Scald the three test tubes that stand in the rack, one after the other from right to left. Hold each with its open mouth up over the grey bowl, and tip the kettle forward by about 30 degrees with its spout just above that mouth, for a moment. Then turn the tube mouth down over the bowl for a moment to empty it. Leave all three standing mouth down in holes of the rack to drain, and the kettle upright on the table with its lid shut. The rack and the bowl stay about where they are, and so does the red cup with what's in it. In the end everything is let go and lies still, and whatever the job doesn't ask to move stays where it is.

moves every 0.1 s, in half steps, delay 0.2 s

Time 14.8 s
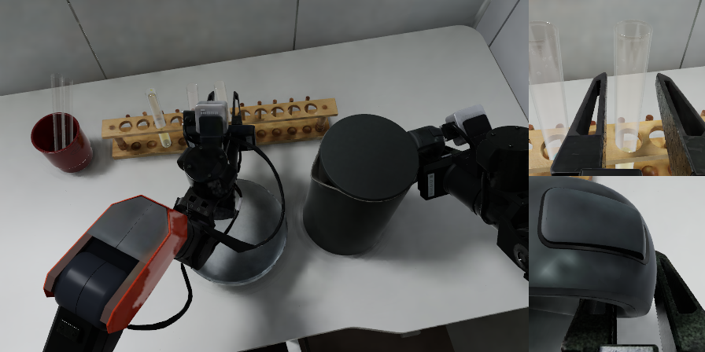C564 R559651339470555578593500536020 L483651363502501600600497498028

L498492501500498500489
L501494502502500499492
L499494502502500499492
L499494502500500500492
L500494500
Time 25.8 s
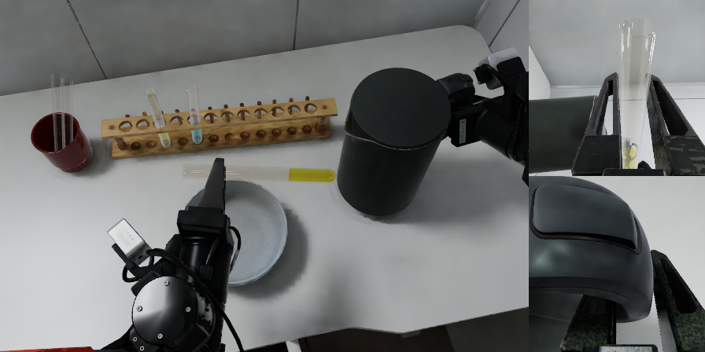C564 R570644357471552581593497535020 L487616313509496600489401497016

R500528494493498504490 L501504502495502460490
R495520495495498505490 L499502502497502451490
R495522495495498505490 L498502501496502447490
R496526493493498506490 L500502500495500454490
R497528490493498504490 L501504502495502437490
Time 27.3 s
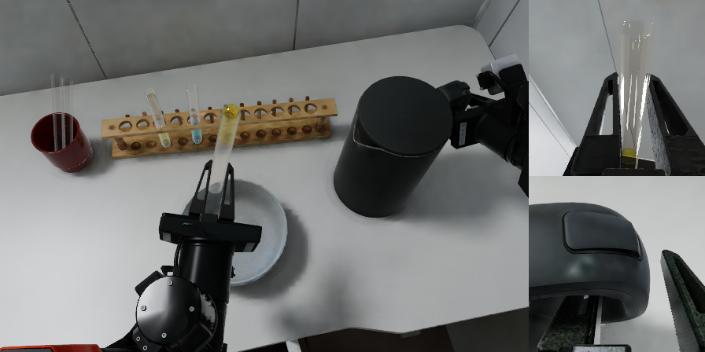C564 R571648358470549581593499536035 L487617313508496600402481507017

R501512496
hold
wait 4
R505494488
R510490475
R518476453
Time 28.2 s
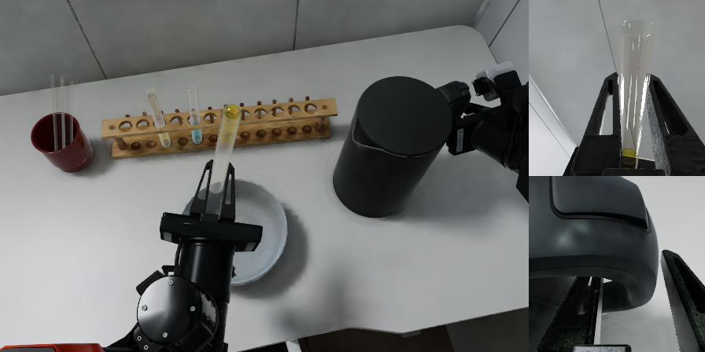C564 R571651356469553579593500536035 L487617313508496600402481507017

R525462441504498501500
R526462445
R520450436505492503500
R512438422507484504500
R495420421512478507500
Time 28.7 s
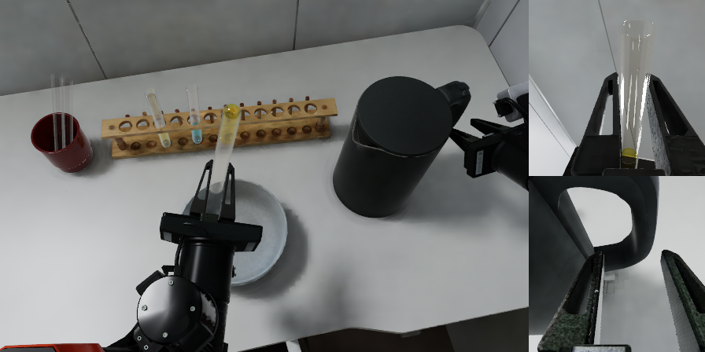C564 R574646342464553577591502541035 L487617313508496600402481507017

R477416425513472509500
R458422439515468510500
R445424451515468510500
R438436465513472509500
R435446476512474507500
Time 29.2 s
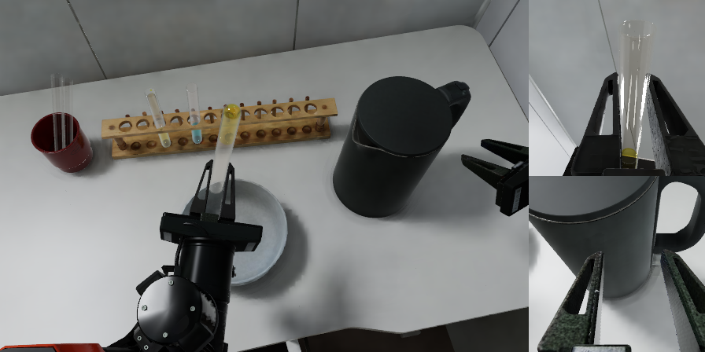C564 R566630325442543569578506562035 L487617313508496600402481507017

R437454482510476507500
R435458483508476508500
R431458484508476506500
R428460487508476506500
R455472494505486505500
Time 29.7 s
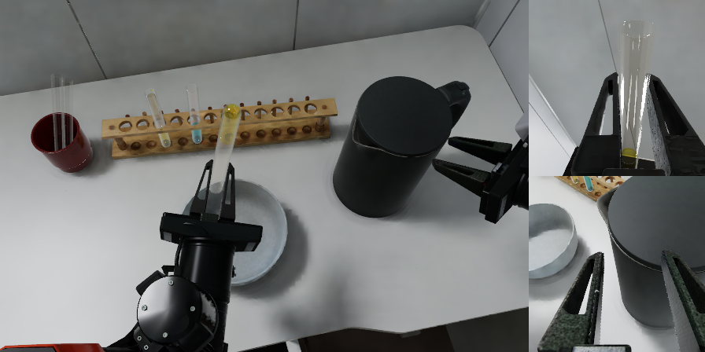C564 R550620319426536557562506578035 L487617313508496600402481507017

R455476494505486505500
R444474493506482507500
R428466489507476509500
R455476496505484505500
R455476496505484505500
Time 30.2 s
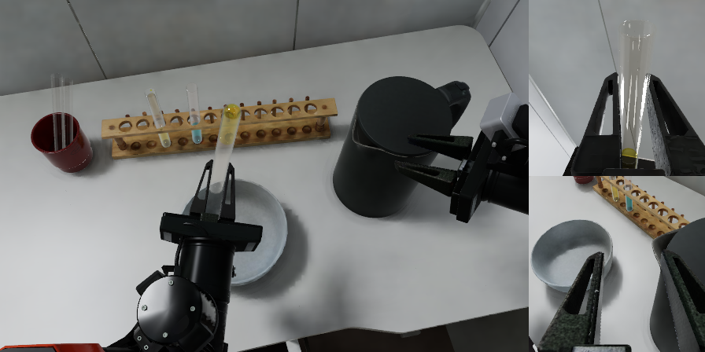C564 R536615316416531545549507587035 L487617313508496600402481507017

R442472491506480507500
R428468487507476509500
R426468489507476509500
R426468489507476509500
R428468489507476509500
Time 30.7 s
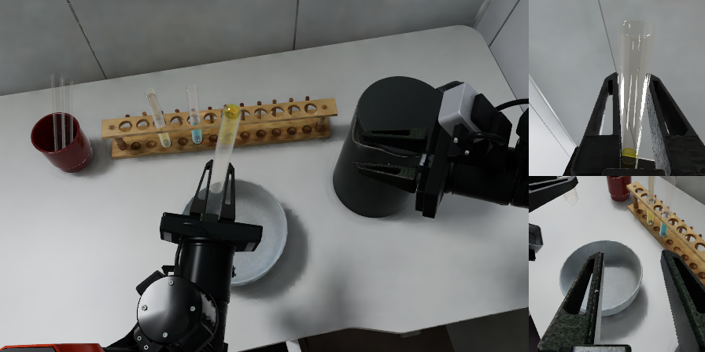C564 R522610313408525531533505594035 L487617313508496600402481507017

R455476494506484507500
R462478496505488505500
R461478494504488505500
R459478493504486507500
R468484496504488505500
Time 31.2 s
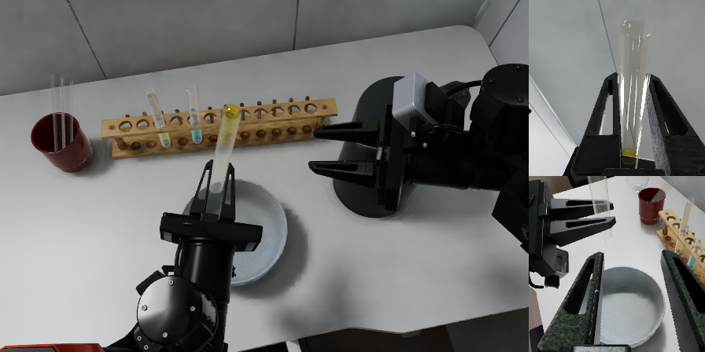C564 R509605311404520518519503598035 L487617313508496600402481507017

R475486499504492505500
R481486499503494503500
R483486498503494503500
R485486500503496503500
R485488498503496503500
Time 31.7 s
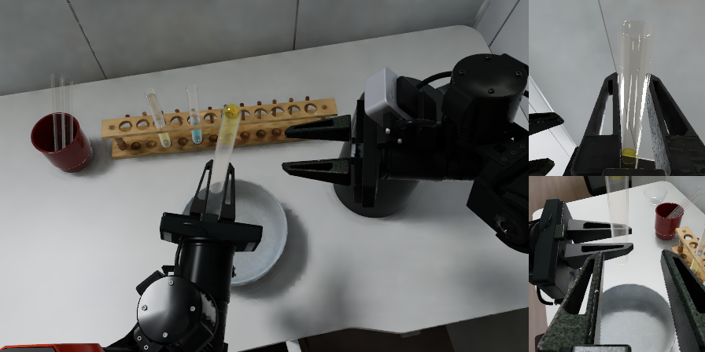C564 R503603310402517510511503599035 L487617313508496600402481507017

R485490498503496503500
R485488500503496503500
R492490502
R497490503
R501492502
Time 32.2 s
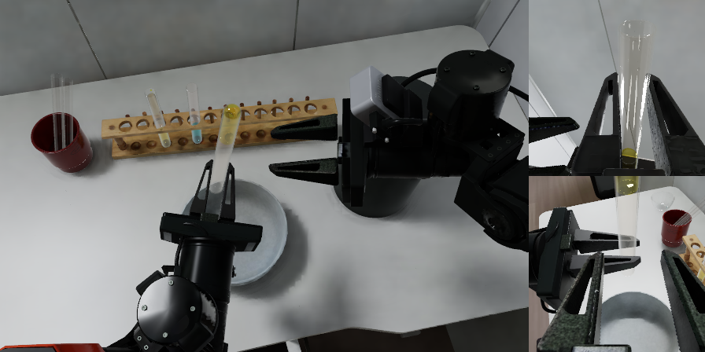C564 R500602309402517507508502600035 L487617313508496600402481507017

R501494502
R501494502
R501492502
R501496502
R501496502
hold
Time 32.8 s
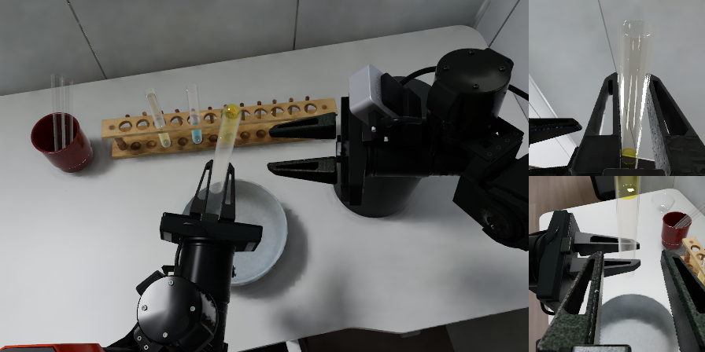C564 R500602309402516507507502600035 L487617313508496600402481507017

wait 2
R490500501
R479502500
R463506500
R457510502
R461508501
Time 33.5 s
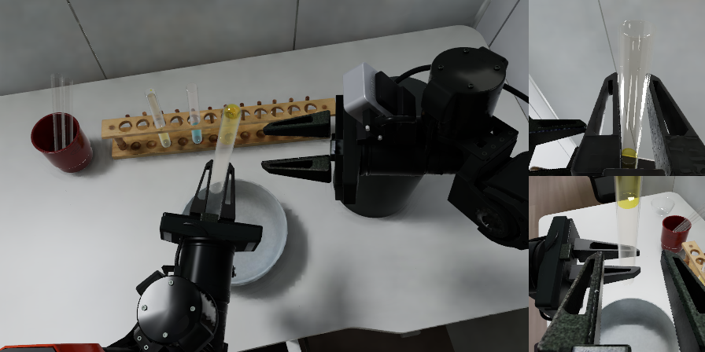C564 R497601309401515507508501600035 L487617313508496600402481507017

R467508501
R471506500
R475506501
R480504501
R484504502
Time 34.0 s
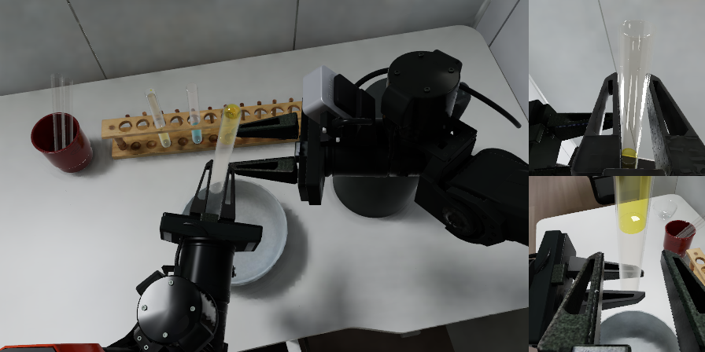C564 R489603309401516507507502600035 L487617313508496600402481507017

R488504501
R488504501
R486504502
R486504502
R492504500498500499473
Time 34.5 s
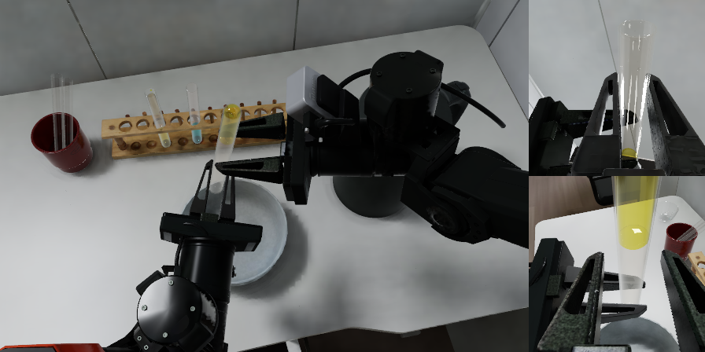C564 R486603310401515507507501600035 L487617313508496600402481507017

R496504501499500498473
R498502501500500500484
R501502502500502500493
R501504502499502498493
R501504502499502498493
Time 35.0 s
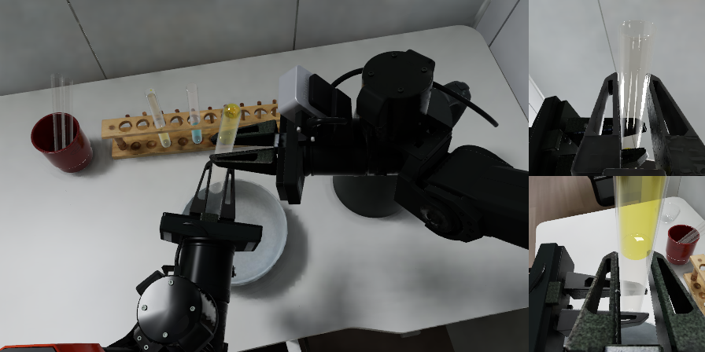C564 R485603309401515506507502600017 L487617313508496600402481507017

hold
hold
hold
hold
L500500500500500500520
L500500500500500500520
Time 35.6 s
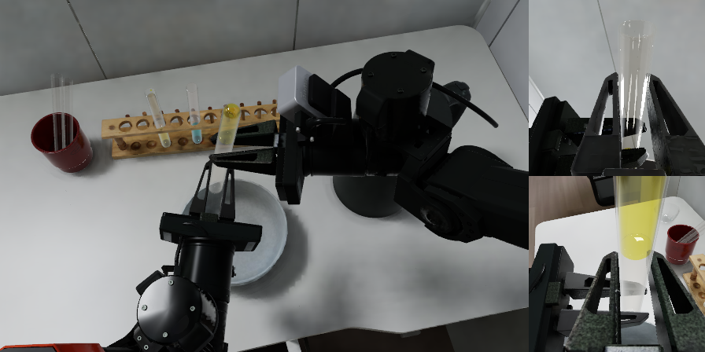C564 R485603309401515507507502600017 L487617313508496600402481507017

L500500500500500500515
hold
hold
hold
hold
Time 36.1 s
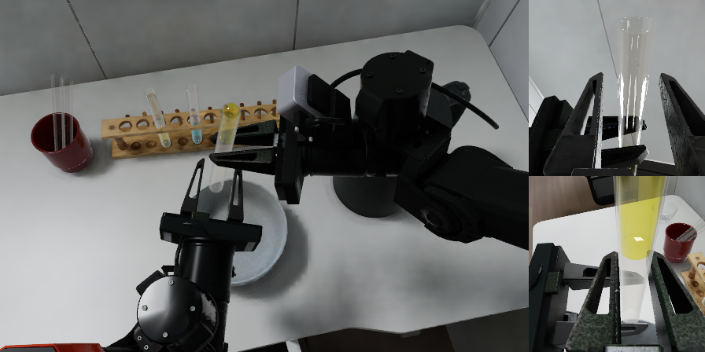C564 R485603310402516508508502600017 L487617313508496600402481507035

L497500476499500502500
L495500454497500505500
L488502435494500510500
L480498427493502512500
L483496447494502510500
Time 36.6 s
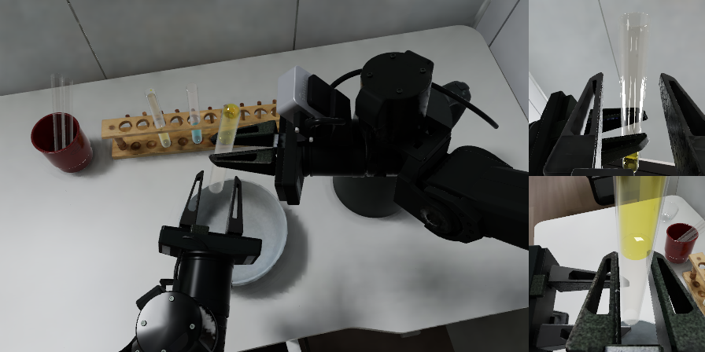C564 R485603310402516507508502600017 L486618306507499600403477506035

R499506502499504498490 L466494474492504517500
R498512507500508494490 L446498494489504528500
R496526516498518486490 L425494500486502533500
R495534520499524480490 L419488502486500533500
R493534527499528480490 L419486500488500532500
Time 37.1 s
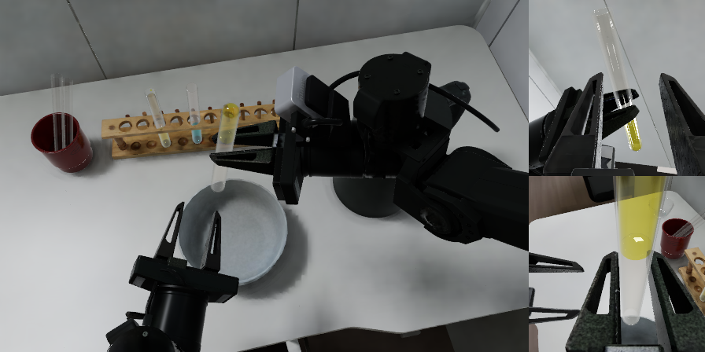C564 R485606312403521514515503599017 L478620300511511599410458515035

R493534535499530480490 L421484501490500530500
R497532551498532486490 L434486502492498523500
R501530564498534492490 L448486500494498516500
R502518545499522496490 L469490500498498509500
R503514547500522500490 L484494500503506541500
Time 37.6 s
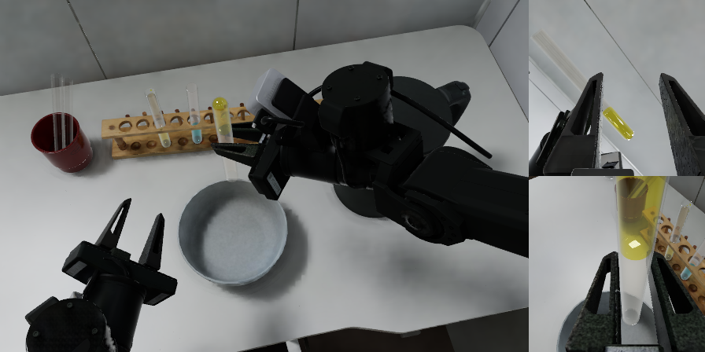C564 R485616322415536539541500591017 L464620300509524597424439522035

R507514562500530500490 L494498500505518578500
R505512557500524500490 L496498499505516563500
R505518557500524500490 L496498501505516563500
R509518568500532500490 L496500501506518581500
R507514556502526499490 L496500501505514563500
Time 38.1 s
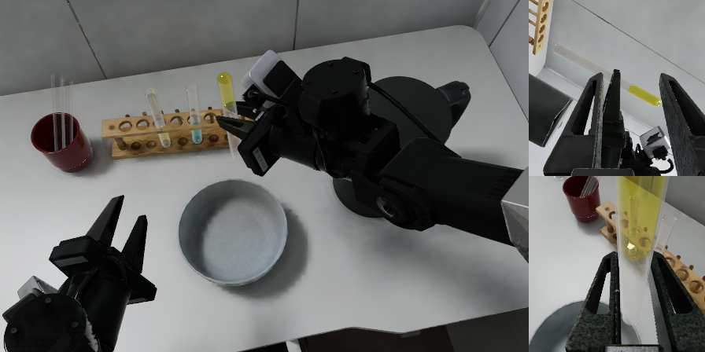C564 R486620334425537554559500581017 L462619300509524597468409526035

R507518556502524499490 L498500499505516563500
R510520566501530502490 L498500499506520583500
R507514556501526502490 L498500499505514563500
R507520556502526501490 L498500501503514563500
R510520566502530501490 L498500501505520584500
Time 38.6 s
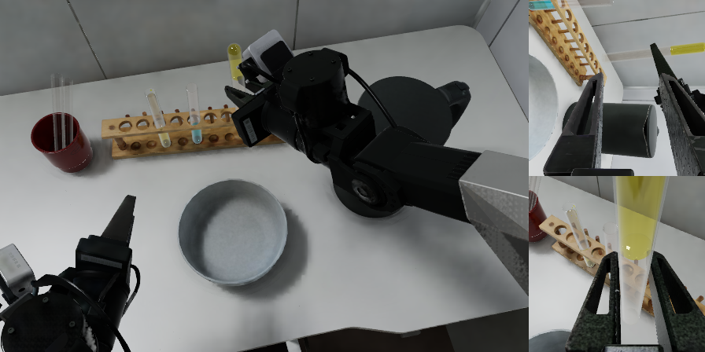C564 R488625349440537571576500565017 L462619300508524597534408520035

R507514554502524501490 L498498501505516563500
R505520548501522502490 L498500499504514559500
R506522544501522502490 L498500499505516569500
R505520542502520501490 L498500501505516563500
R505514526502512501490 L500500500503508534500
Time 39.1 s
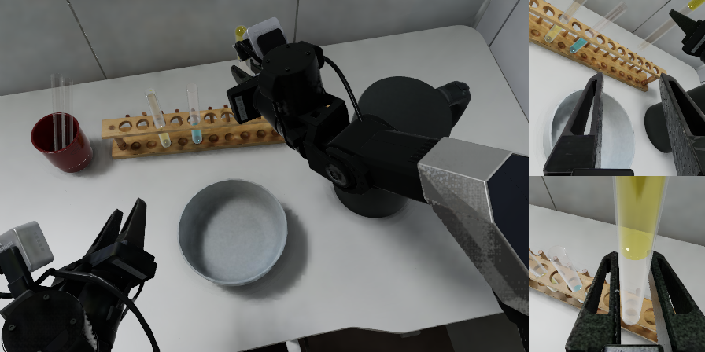C564 R490629361456535583588500547017 L461619300508525596585448507035

R501514512502506501490 L499500498503508534500
R500516508501506502490 L499500498503512547500
R500518506 L500500500502510545500
R499522504 L498500501502508537500
R501516504502504499490 L500500500503508532500
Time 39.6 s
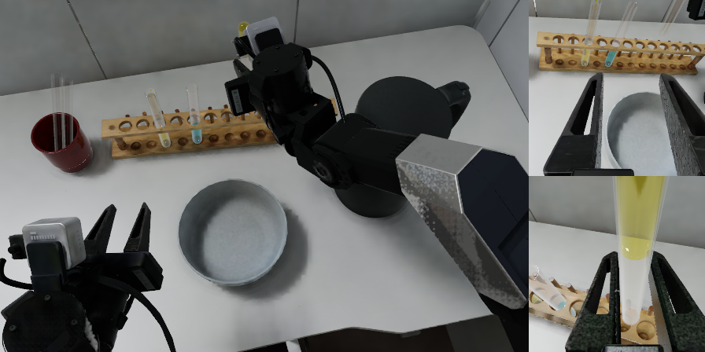C564 R491634365461535585591500541017 L461618300507525597599486496035

R501508504 L500502500501504518500
R500512500
R499514498
R499514498
R499510498
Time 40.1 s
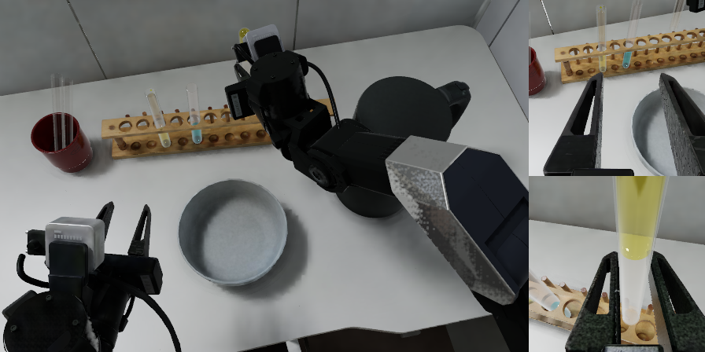C564 R491637366463534586592499540017 L461618300507525597600500492035

hold
hold
hold
hold
hold
hold
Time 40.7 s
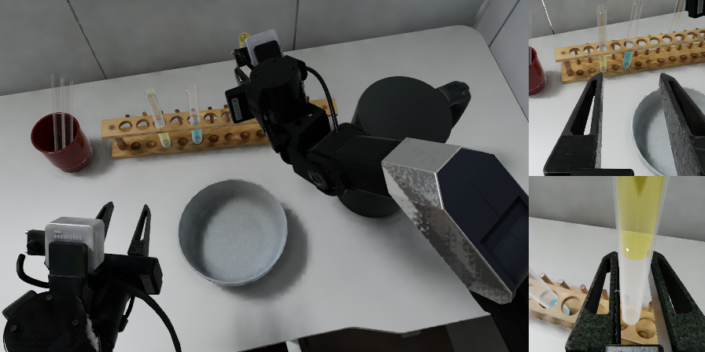C564 R491638366463534586592499540017 L461618300507525597600500493035

R496500499
R493502496
R490506493
R488508493
R491514496
R495518497
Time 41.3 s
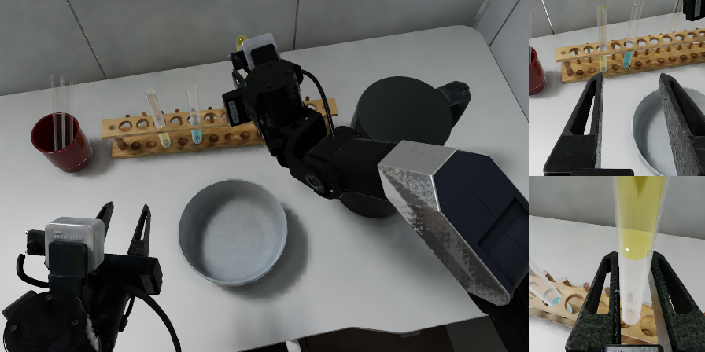C564 R489639365463534587592499539017 L461618300507525597600500493035

R498514499
R500514500
R500514500
R500518500
R500516500
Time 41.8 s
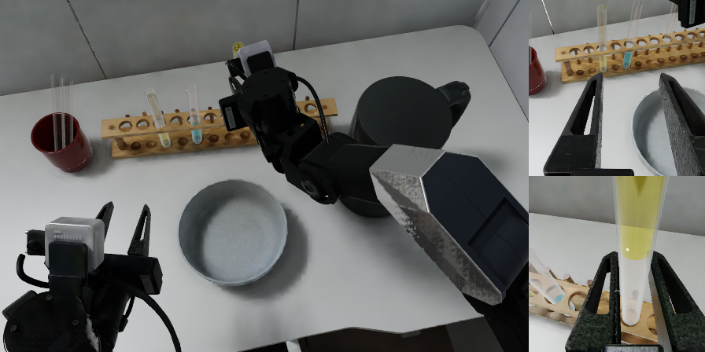C564 R489642364463534587592499539017 L461618300507525597600500493035

R500514500
R501512502
R500510500
R502508499
hold
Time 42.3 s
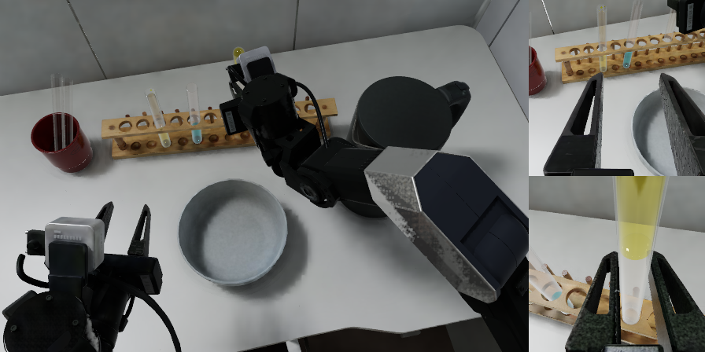C564 R488644364463534587592499539017 L461618300507525597600500493035

hold
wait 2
R501510502
R501520502
R500540500
R502550499
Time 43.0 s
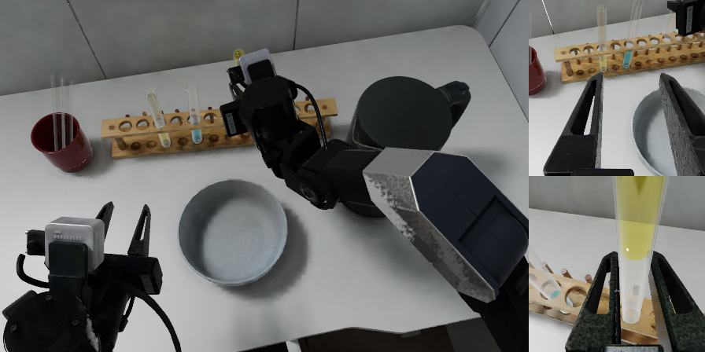C564 R488645364463533587592500539017 L461618300507525597600500493035

R502550499
R502532499
R500522500
R500520500
R500518500
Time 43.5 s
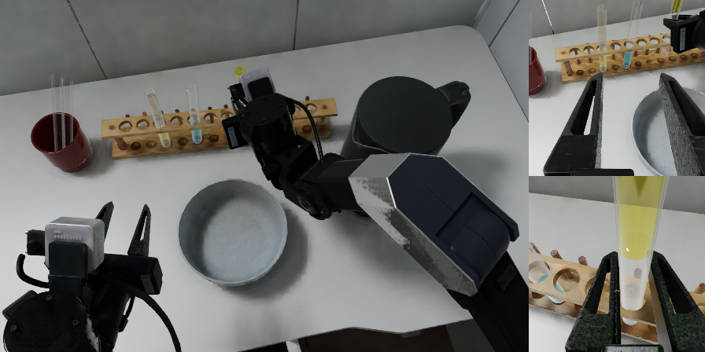C564 R489654364463534586592499539017 L461618300507525597600500493035

R500524500
R500520500
R500512500
R500512500
R500514500
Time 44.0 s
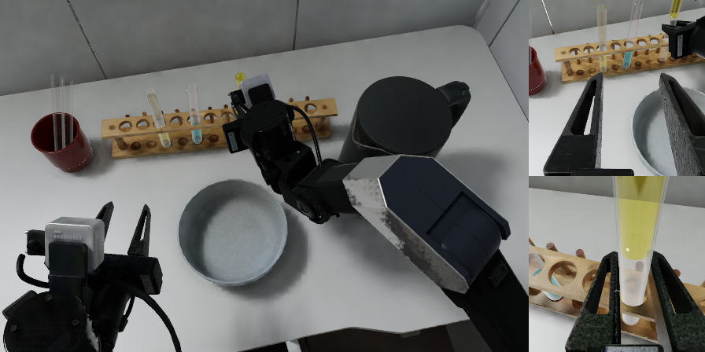C564 R488658364463534587592499539017 L461618300507525597600500493035

R502514499
R502510499
hold
hold
hold
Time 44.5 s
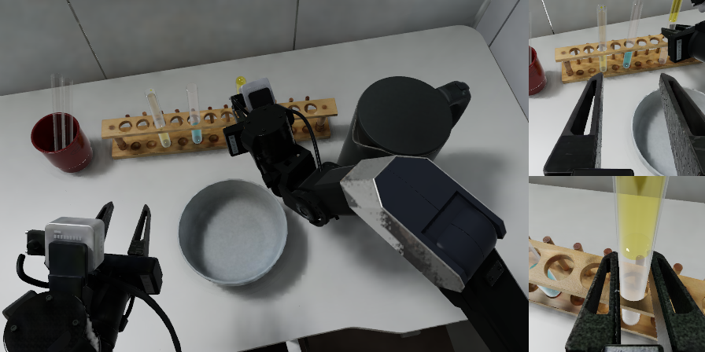C564 R489660364463534587592499539017 L461618300507525597600500493035

R500502500498500501520 L502508514
R498500501498500501520 L504516528
R504498491500500500515 L505532548501500502500
R508492483 L507542562501498502500
R511492478 L506552565499496502500
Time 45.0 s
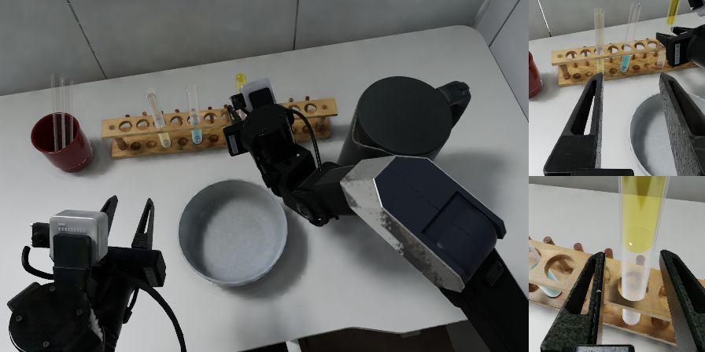C564 R489660364463534586592500539035 L463619305508522597600499492035

R512476470 L507556564499498504500
R515466458501500498500 L508554566501500504500
R520460453 L507554571501500502500
R513468465 L504544551
R513462472501502496500 L503544549501498502500
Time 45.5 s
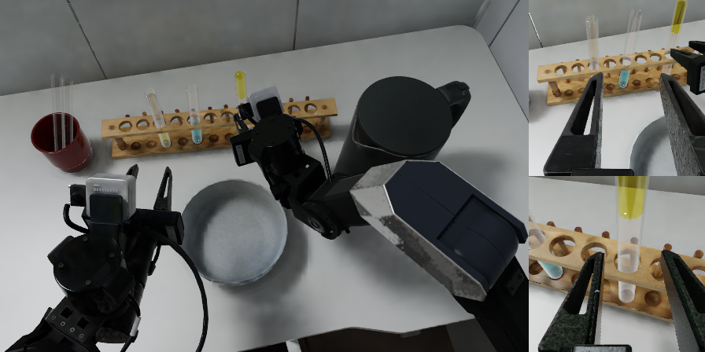C564 R493656356464535587592499539035 L465628320508520598600499492035

R517450472500504494500 L505542557504500501500
R518436466502502493500 L508550566504500501500
R512448476 L503546547
R518452476502502493500 L505544546502500501500
R528450474499502490500 L505540555506500500500
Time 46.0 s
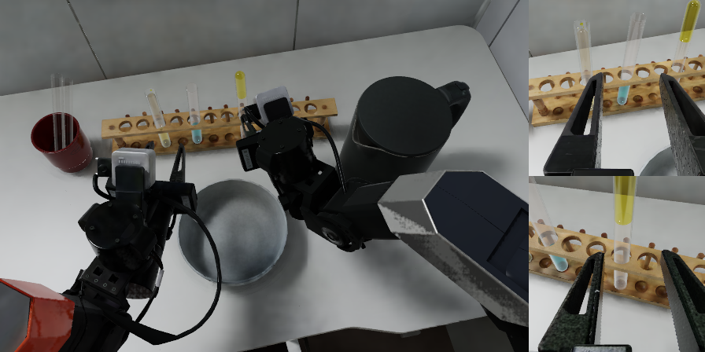C564 R496644350466533588593496537035 L466637332507517598600499493035

R531434471502502491500 L506550565506500500500
R540428472505502495500 L503548549
R548440470 L501538535502500501500
R554450470500500494500 L501524527
R560454475 L498512517
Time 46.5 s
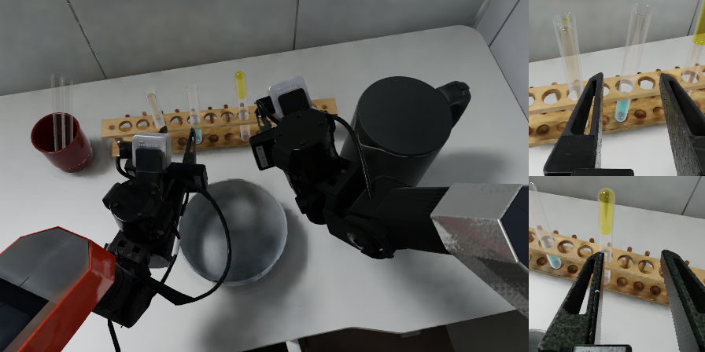C564 R504632344470535589593490536035 L468645343508512599600499492035

R569460481499498498500 L498508507
R572468482
R577476485498500499500
R579480484496498499500
R581484486
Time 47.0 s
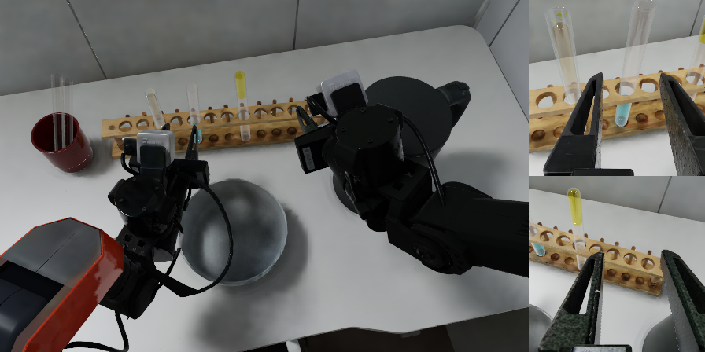C564 R518623339468536588592488538035 L468646345508512599600499492035

R584484487496500501500
R581490486
R584492487496500501500
R554496491
R556496491496502499500
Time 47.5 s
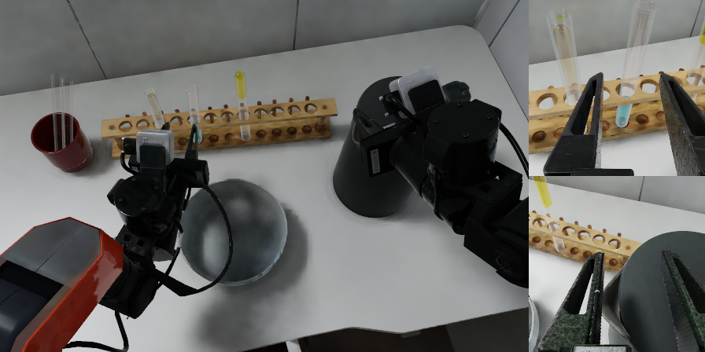C564 R536620336465539585591491541035 L468646345508511599600499492035

R562498485494500500500
R583494483494504500500
R584496483494504500500
R583502483493506498500
R583504483491506498500
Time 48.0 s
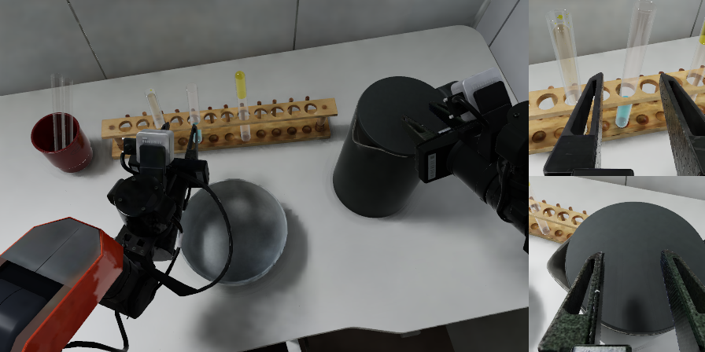C564 R549620333465542584591493541035 L468646345508511599600499492035

R578514491492506500500
R579524499492508500500
R571532501490508501500
R558536507490506501500
R544538511492504500500
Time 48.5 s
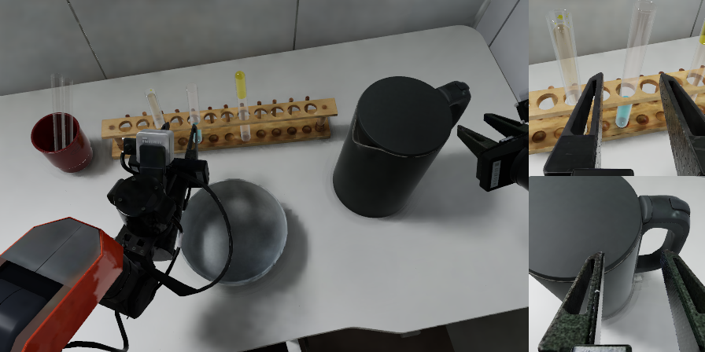C564 R568623331467547582592497539035 L468646345508511599600499492035

R534538511492504500500
R527530509494502500500
R521524507
R516518506
R512516505496502501500
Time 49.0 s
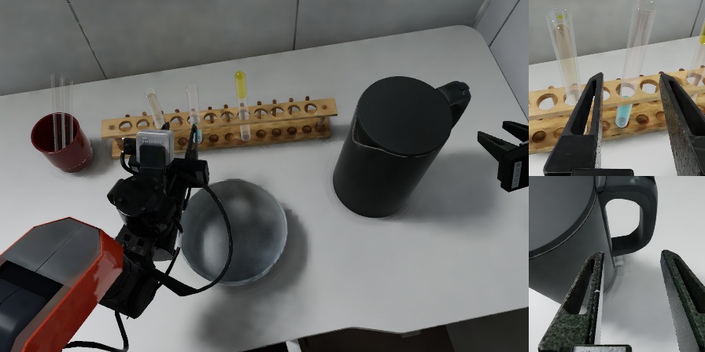C564 R576630333469551580593499537035 L468646345508511599600499492035

R511516503
R511516503
R511516503
R509516504
R505512503
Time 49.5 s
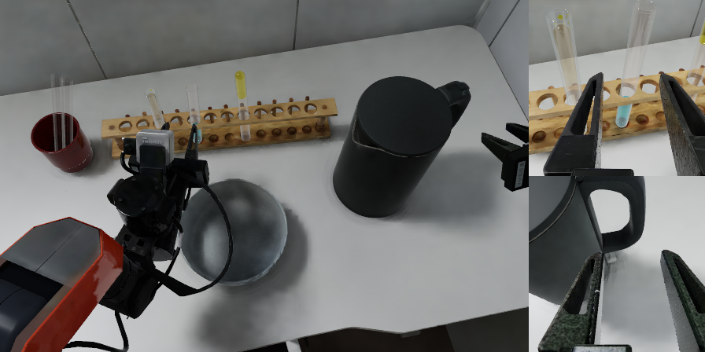C564 R579633335469552580593500536035 L468646345508511599600499492035

R502508499
hold
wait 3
R500506508498498501500 L503504510501500504500
R497512518498494501500 L505510517504500507500
R495524541498488501500 L510520537505500511500
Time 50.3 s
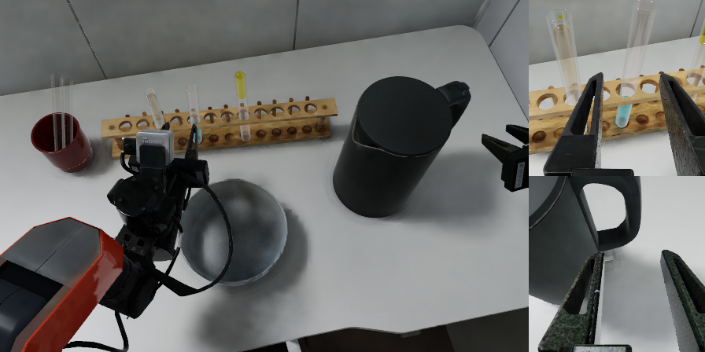C564 R579635335468553579593500537035 L468646345508511599600501492035

R491532558500484500500 L514530550504500513500
R489540565500486500500 L513530554503500510500
R486540562500490500500 L508528552500500506500
R490524538 L503520532
R484520531 L501512525
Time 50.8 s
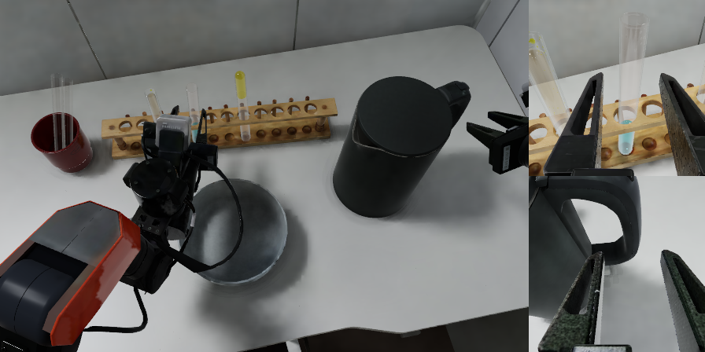C564 R577642347461553575589501546035 L471649356508507599599509492035

R480518533 L503508524
R480518533 L502506522
R484518525 L500504515500500500494
R486512525 L500500508498500501494
R487510522 L499500504
